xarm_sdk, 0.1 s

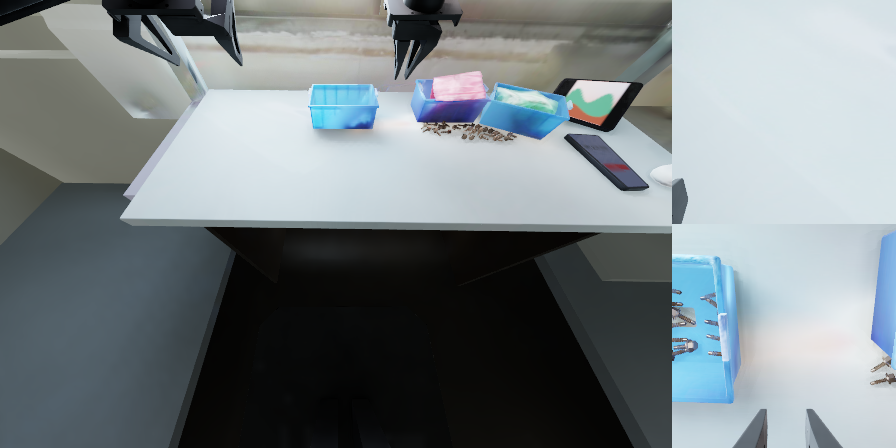R 645 -102 110, 17 1 -99, 2 -100 0, 17. L 596 228 150, 47 1 -88, 0 -100 -1, 99. Base. Camera 218 24 273, 50 0 -87, 0 -100 0
right.set_servo_cartesian([644.9, -102.0, 110.0, -179.8, -9.9, 1.0])
right.set_gripper_position(147)
left.set_servo_cartesian([596.5, 228.3, 149.8, -179.6, -28.2, -0.1])
left.set_gripper_position(842)
base.move(0.0, 0.0, 0.0)

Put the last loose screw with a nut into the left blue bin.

right.set_servo_cartesian([640.7, -114.3, 112.6, -179.7, -10.3, 0.2])
right.set_gripper_position(144)
left.set_servo_cartesian([596.4, 228.1, 149.7, -179.6, -28.3, -0.2])
base.move(0.0, 0.0, -0.1)
